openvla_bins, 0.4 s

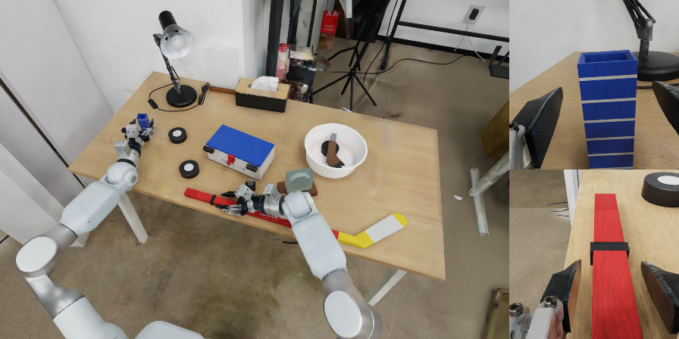R -122 111 1091, -88 -1 48, 32 -76 57, 49. L -461 -206 1269, 3 -77 64, 100 2 -1, 69. Camera 952, 0 -61 -79

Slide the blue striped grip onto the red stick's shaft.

125 130 133 127 128 128 19 128 125 131 128 128 129 75
